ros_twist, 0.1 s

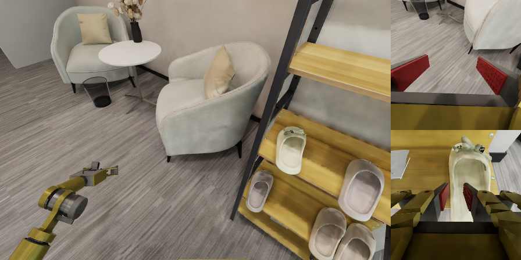R 274 -635 162, 51 -42 -75, -64 -77 0, 29. L 567 408 539, 74 -1 -67, 0 -100 1, 83. Base. Camera 61 -1 1285, 71 -1 -70, -1 -100 0

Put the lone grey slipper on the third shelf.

right_twist: {linear: {x: -0.046, y: 0.057, z: 0.004}, angular: {x: 0.03, y: 0.00, z: -0.01}}
right_gripper: {position: 0.030}
left_twist: {linear: {x: -0.002, y: 0.003, z: 0.010}, angular: {x: 0.00, y: 0.00, z: 0.00}}
left_gripper: {position: 0.083}
cmd_vel: {linear: {x: 0.000, y: 0.000}, angular: {z: 0.01}}
